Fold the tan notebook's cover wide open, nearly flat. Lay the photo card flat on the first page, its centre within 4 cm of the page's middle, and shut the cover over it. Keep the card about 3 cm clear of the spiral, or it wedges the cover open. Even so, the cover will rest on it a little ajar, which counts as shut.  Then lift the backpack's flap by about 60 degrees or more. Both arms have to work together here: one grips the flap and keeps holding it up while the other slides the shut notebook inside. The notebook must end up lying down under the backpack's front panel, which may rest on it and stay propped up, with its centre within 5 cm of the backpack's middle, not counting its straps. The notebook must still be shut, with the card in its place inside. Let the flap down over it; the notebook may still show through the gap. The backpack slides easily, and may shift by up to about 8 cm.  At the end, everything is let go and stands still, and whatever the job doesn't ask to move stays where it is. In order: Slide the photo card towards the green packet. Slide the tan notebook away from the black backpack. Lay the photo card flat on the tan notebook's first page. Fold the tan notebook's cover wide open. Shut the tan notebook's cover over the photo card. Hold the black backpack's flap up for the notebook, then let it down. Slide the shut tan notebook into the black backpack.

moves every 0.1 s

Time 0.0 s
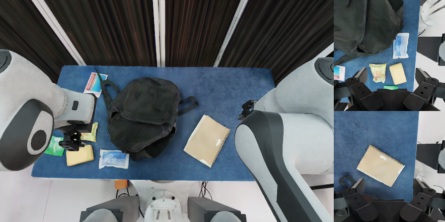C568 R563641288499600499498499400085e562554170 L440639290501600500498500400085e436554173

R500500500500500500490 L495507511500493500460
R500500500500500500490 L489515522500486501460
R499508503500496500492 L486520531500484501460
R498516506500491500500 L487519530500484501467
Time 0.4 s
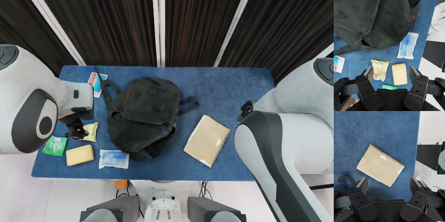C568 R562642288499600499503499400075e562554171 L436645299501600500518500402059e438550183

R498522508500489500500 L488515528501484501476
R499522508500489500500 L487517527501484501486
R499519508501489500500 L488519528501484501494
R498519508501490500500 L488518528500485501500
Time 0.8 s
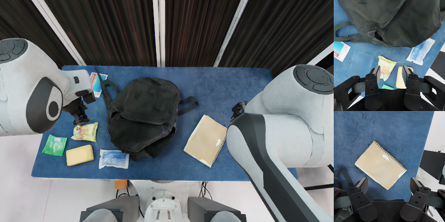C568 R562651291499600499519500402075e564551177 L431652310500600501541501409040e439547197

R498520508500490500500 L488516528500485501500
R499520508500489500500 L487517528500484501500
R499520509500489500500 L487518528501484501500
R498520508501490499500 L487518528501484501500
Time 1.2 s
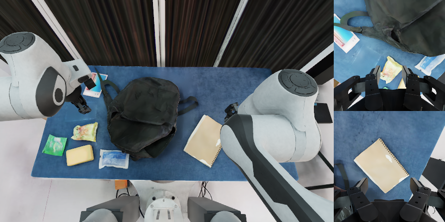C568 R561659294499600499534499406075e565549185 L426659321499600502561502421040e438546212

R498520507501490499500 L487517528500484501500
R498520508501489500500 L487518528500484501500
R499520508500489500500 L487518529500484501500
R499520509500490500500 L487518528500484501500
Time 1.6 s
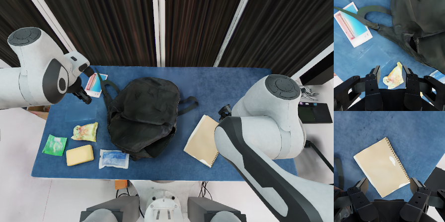C568 R560667297499600499548500412075e565547193 L420666332497600501578503438040e435548227

R498519508500490500500 L487517528500485501500
R498519508500489500500 L487517529501485502500
R498520508500489500500 L486518528501484502500
R498520509500489500500 L487518528500484501500
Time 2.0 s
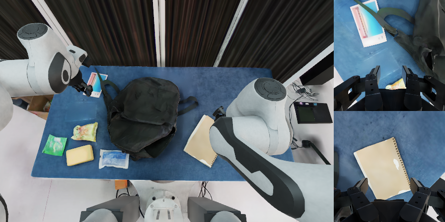C568 R559675300500600499561500421075e565546202 L415674343495600501591505458040e432552240

R498520509501490500500 L487518528500484501500
R499519509501490500500 L487518529500484501500
R498519508500489500500 L488518528500484501500
R498520508500489500500 L488517529500484501500
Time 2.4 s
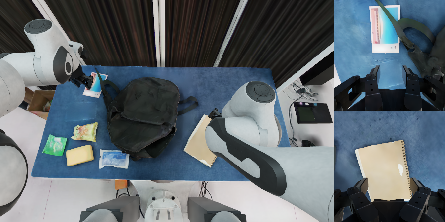C568 R558683302500600500573500431075e564546212 L410681354494600500598506481040e430559252

R498518508500491500500 L488516526500486501500
R498516507500492500500 L491514522500488501500
R499511505500493500500 L493511517500490500500
R499505504501497500500 L497505509500495500500
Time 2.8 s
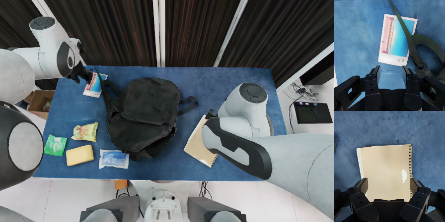C568 R558689305500600500580499439075e563547220 L406686362493600500600507497040e429565260

R499505502500498500500 L497504508500496500500
R499506502500497500500 L497505508500495500500
R499508503500496500500 L496507510500495500500
R499506504500497501500 L497507508500496500500
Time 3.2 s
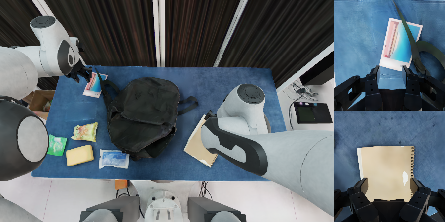C568 R558691305500600500582499443075e562548222 L404688365493600500600507504040e428568263

R499504503500498501500 L498504506500497500500
R499504503500498500500 L499503506500497500500
R500505502500497500500 L498504506500496500500
R500505502 L498505506500496500500
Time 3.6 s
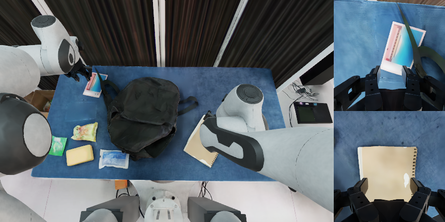C568 R557693306500600499584500445075e562548224 L403689367493600500599507509040e428569265

R500502502 L499503504
L500501502
hold
hold
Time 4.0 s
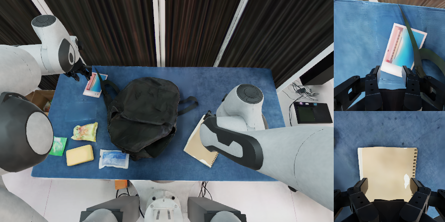C568 R557693306500600500584500446075e562548225 L403690368493600500599507510040e428570266

hold
hold
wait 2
L506506504502497494500
L512511509504493487500
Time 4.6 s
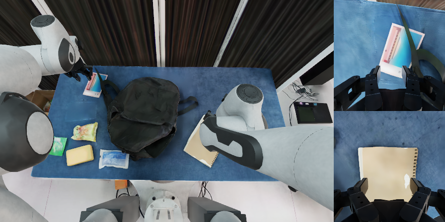C568 R557693306500600500584500446075e562548225 L405691369499600501599501514040e427571266

L513515512505491483500
L511515512505491483500
L514512512505491483500
L515512512505491483500
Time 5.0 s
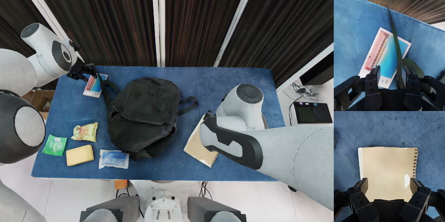C568 R557693306500600500584500446075e562548225 L410697373522597508593476527040e421575269

L513513512505491484500
L512513512506491484500
L512513511506491485500
L511513509505492486500
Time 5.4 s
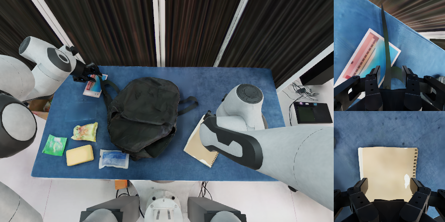C568 R557693306500600500584500446075e562548225 L415702377541589519581455536040e415580271

L506514506503495492500
L503514504501499497500
L501511503
L501509502
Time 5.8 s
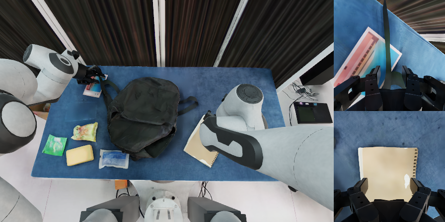C568 R557693306500600500584500446075e562548225 L417707378545587521578450537040e412584272

L495505497
L492504493
L484503484
L478501476
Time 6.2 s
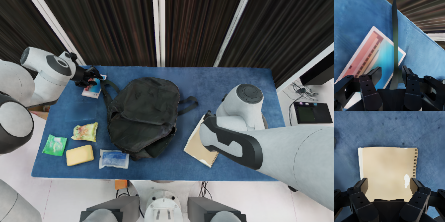C568 R557693306500600500584500446075e562548225 L413708375545587521578450537040e410583271

L474499472
L475499472
L477500472
L476502471
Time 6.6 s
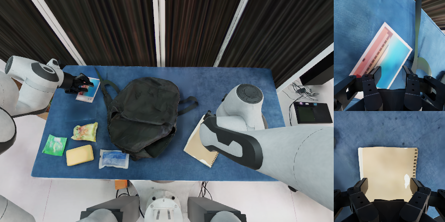C568 R557693306500600500584500446075e562548225 L402708364545587521578450537040e407578266

L475502470
L475501472
L476500472
L476500472
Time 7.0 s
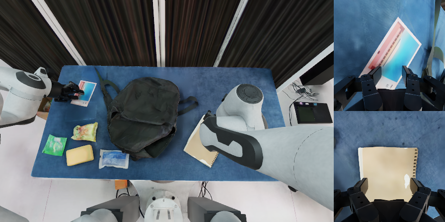C568 R557693306500600500584500446075e562548225 L392708353545587521578450537040e403575261

L476501472
L475501471
L476501472
L476501471
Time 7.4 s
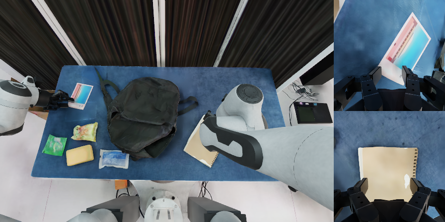C568 R557693306500600500584500446075e562548225 L382708343545587521578450537040e400573257

L477500473
L479501476
L500500500
L500500500
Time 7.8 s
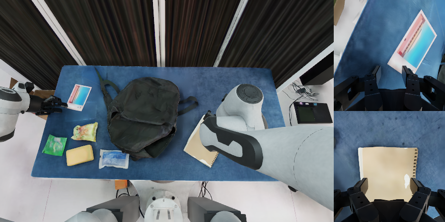C568 R557693306500600500584500446075e562548225 L377707338546586521578450537040e399572255

L506500505
hold
L496501498
hold
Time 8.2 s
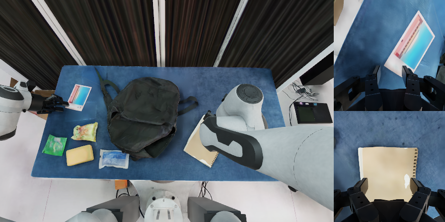C568 R557693306500600500584500446075e562548225 L377707339545587521578450537040e400572255

hold
hold
R505507512 L502492501501499500500
R510513523 L503483503
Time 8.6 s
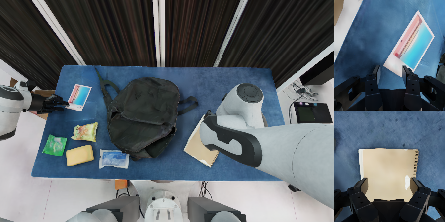C568 R558694309500600500584500446075e561549228 L378706339545587522578450537040e400572255

R513518531 L513484513
R512516530 L522492522
R510514528 L527502528
R511514527 L524502529
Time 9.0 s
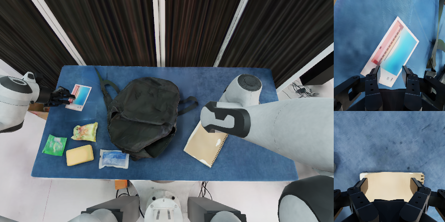C568 R564701321500600500584500446075e560554242 L387703348545587522578450537040e403571257

R509519521 L521499526
R505521516 L522499526
R499521505 L523501527
R497519498 L523500528
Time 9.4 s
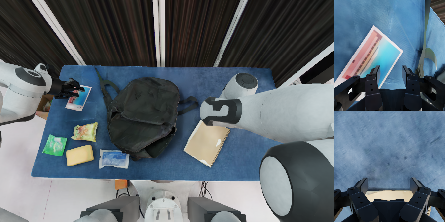C568 R566710326500600499584500446075e559560251 L396704358545586522578450537040e406574262

R492510488501497500500 L521501526
R488503483501495500500 L519502523
R484498477500491500500 L511509514
R483498474500488500500 L503512506
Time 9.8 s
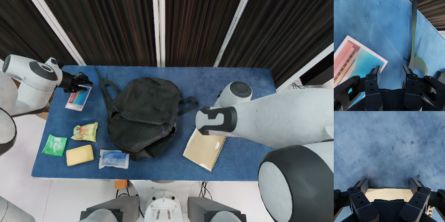C568 R560711319500600500589500455075e558559250 L404706366545586522578450538040e408578266

R484499473500487500500 L498512501
R485500472500487500500 L498508501
R486499471500487500500 L496506497
R487499472500487500500 L493503494
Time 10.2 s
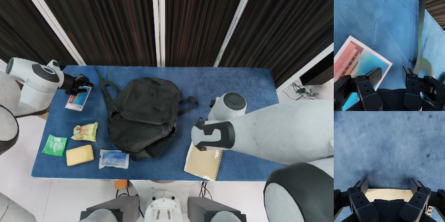C568 R554712308500600500596500473075e558556245 L403709365545587522578450538040e407579267

R490499470500487500500 L484500484
R490499470500487500500 L478498477
R492498470500487500500 L475499471
R492498469500488500500 L475499472
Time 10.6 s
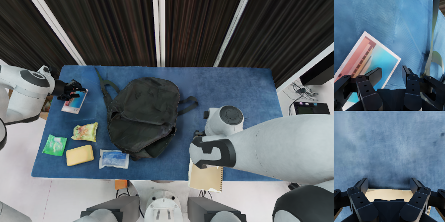C568 R550711296500600500600500492075e558553238 L394709357545586522578450538040e404577263

R496486485500493500500 L477500473
R498473500 L476500472
R496464499500502496500 L478499474
R492467486499504492500 L480499477
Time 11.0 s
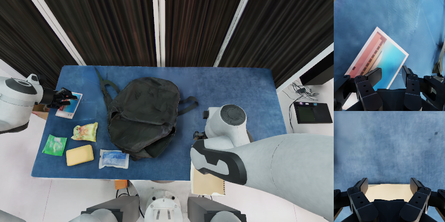C568 R548701294503600500600497493075e559549227 L384709347545586522578450538040e401575259

R491477479499504491500 L485499483
R496488489500502496500 L484500481
R502497500 L482500479
R503502501 L483500480
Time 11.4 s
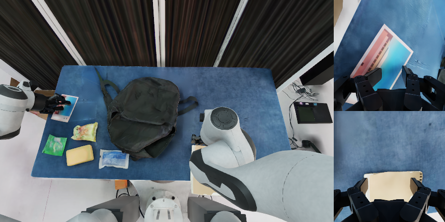C568 R547697290508600499599492491075e560547218 L377709340545586522578450538040e399573257

L487499485
L491499489
L491500489
L491500489
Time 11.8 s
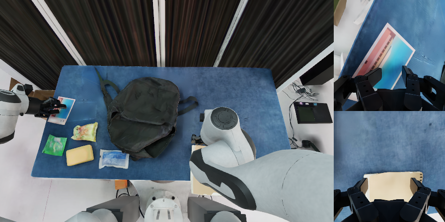C568 R547697290508600500599492491075e560547218 L373709336545586522578450538040e398573255

L493500491
L495499493
L495499493
L494499492
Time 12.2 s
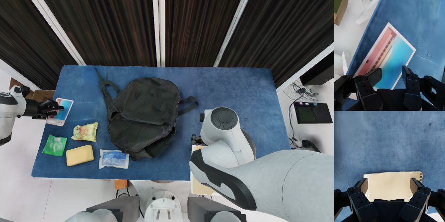C568 R547697290508600499599492491075e560547218 L371709334545586522578450538040e397573254

L494499492
L496500494
L498500496
L499500498
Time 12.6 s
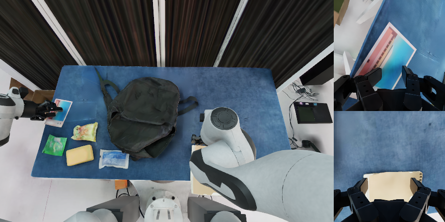C568 R547697290508600499599492491075e560547218 L370709332545586522578450538040e397572253

L500499498
L500499498
L500500498
hold
hold
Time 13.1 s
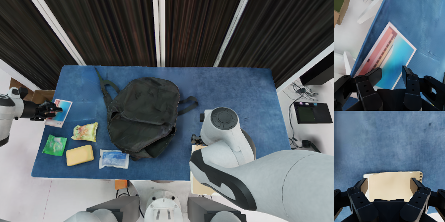C568 R547697290508600499599492491075e560547218 L370709332545586522578450537040e398572253

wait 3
L500491500
L500482500
L509482509
L517489518
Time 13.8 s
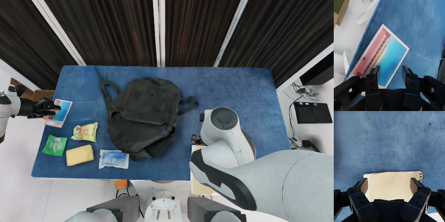C568 R547697290508600499599492491075e560547218 L372704333545586522578450537040e400570252

L520502520
L514504517
L504507508
L501509504
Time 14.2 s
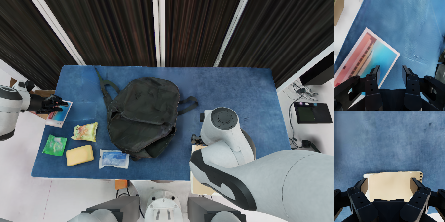C568 R547697290508600499599492491075e560547218 L377706338545587522578450538040e401571255

L500510503
L500508503
L498506501
L494502497
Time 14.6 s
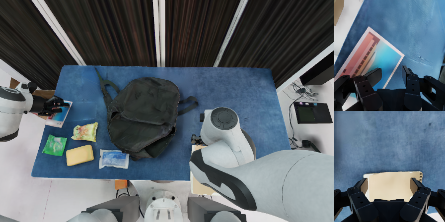C568 R547697290508600499599492491075e560547218 L377709338545587522578450538040e400573256

L486498490
L481498483
L478499479
L479500479
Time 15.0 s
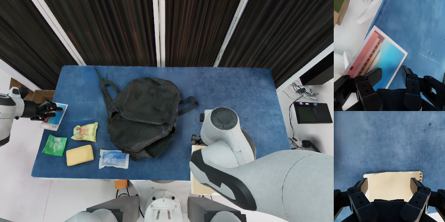C568 R547697290508600499599492491075e560547218 L369709331545587522578450538040e397572254

L480500480
L480499481
L485498486
L491498491
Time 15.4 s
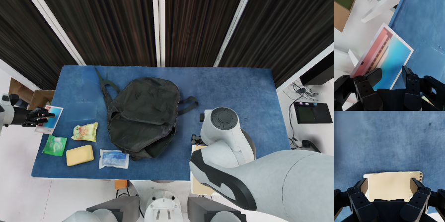C568 R547697290508600499599492491075e560547218 L362709324545586522578450538040e395572251

L496490497500501498500
L498482498501501497500
L490479491503503492500
L483483484504505488500
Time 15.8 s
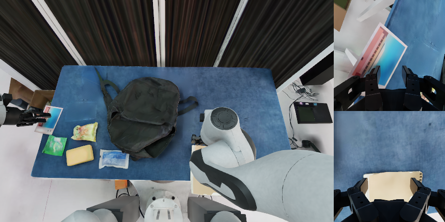C568 R547697290508600499599492491075e560547218 L360703322552583523575444534040e394572249

L476491479505506484500
L474493481505507485500
L476496486505507485500
L476499489504507485500
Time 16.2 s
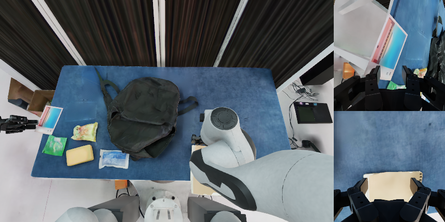C568 R547697290508600499599492491075e560547218 L351701313570568522564426523040e381582246

L473506491505507484500
L472511493506508483500
L473512497506508483500
L475513500505507484500
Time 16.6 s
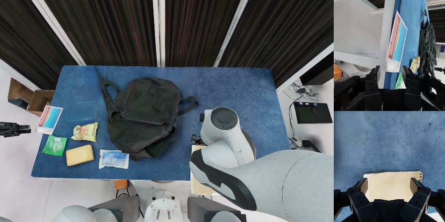C568 R547697290508600499599492491075e560547218 L341707310586547518546412511040e368606246

L483507501503504490500
L494507502502504493500
L503508502503504493500
L510509503502503494500
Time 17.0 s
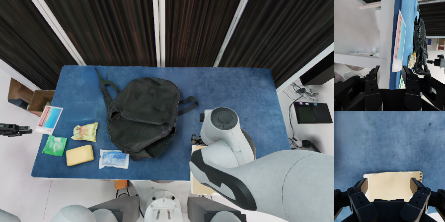C568 R547697290508600499599492491075e560547218 L341712310592536514536407506040e365626246

L512509503501501496500
L511498504
L507495503
L507500501
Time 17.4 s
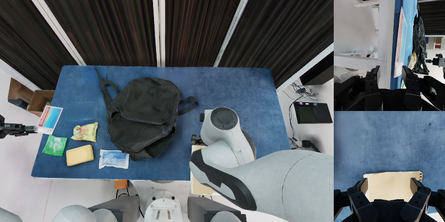C568 R547697290508600499599492491075e560547218 L345713311593534513534406505040e365626247

L506501500
L506499502
L506497503
L507498502
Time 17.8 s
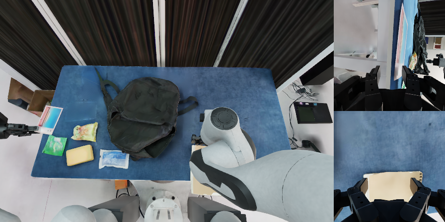C568 R547697290508600499599492491075e560547218 L348714311593534513534406505040e365623247

L506499502
L502498501
L500498501
L499497501
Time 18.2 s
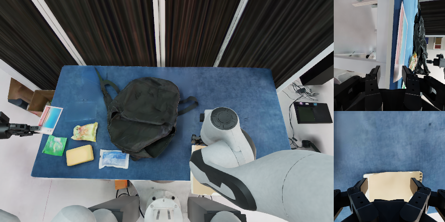C568 R547697290508600499599492491075e560547218 L349714312593534514534406505040e366622247

L499498501
L499498501
L498498501
L499498501
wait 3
R491500500499500493460 L500496500500500500460
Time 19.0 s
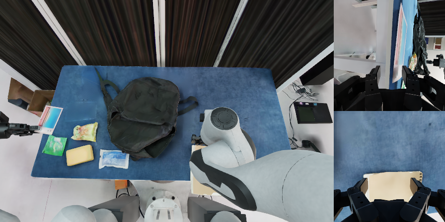C568 R547697290510600499599490491074e559547219 L349714312593534514534406505038e366621247

R482500499499500486460 L500493500500500500460
R475501501499499481463 L500492500500500500464
R476501502499499482472 L500493500500500499473
R481503502498500484481 L500492499500500499482
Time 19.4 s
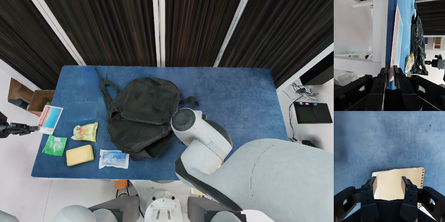C568 R538697289533594498594467493040e554548224 L349710312593533514533406504008e366618247

R481504502498500485491 L500489500500500500490
R489510502499500491500 L499481500499499502493
R497515502 L499472500499499502494
R503515501 L499472499
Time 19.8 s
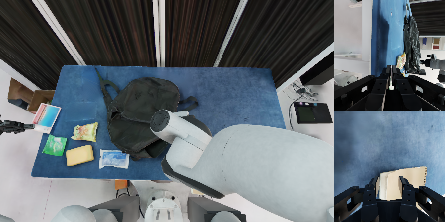C568 R534701290543590496590457493035e550551232 L349700312593534514534406505003e367611246

R503511500 L508473497500502501500
R499507500 L517474495500503500500
R500506501 L519474495500503501500
R500505501 L521476494500504503497
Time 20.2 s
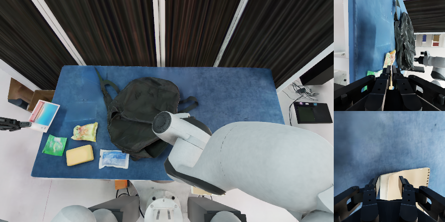C568 R535703290543590497590457493035e550552235 L355689310593535511534406503003e371598245

R500504501 L525480492500504502497
R499503501 L530481491499505502497
R499502501 L520487494500503502497
R503502501 L519486494500503503497
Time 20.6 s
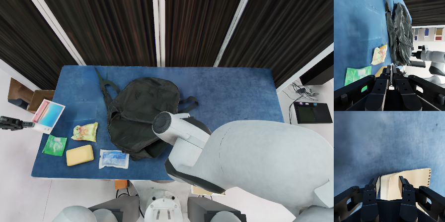C568 R535704290543590497590457493035e550553235 L364681307593537506537407502003e377585244

R506501501 L522484493500504502497
R508501500 L530478491500506502497
R505501499 L520484495500504502497
R505500499 L519487494500503502497
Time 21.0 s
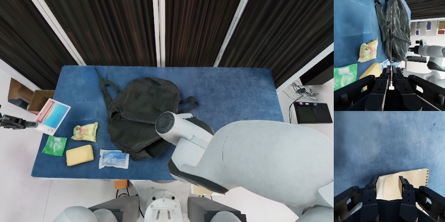C568 R537704290543590497590457493035e550552235 L374673305592539500539408499003e385575243

R506500500 L522487491500503502497
R507500500 L527482491500505503497
R505501500 L528482493500505503497
R503501500 L528486492500505502497
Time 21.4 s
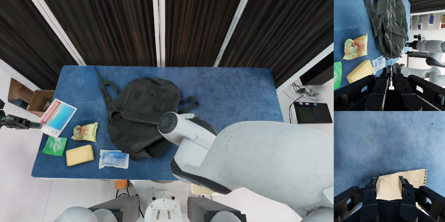C568 R539704289543590497590457493035e551552234 L384666302591541494541409497003e393567240

R502497500 L531489490500504502497
R502493500500500499500 L531489490500504503497
R501486498500500497500 L532490491500504503497
R501481496499500496500 L532494491500503502497
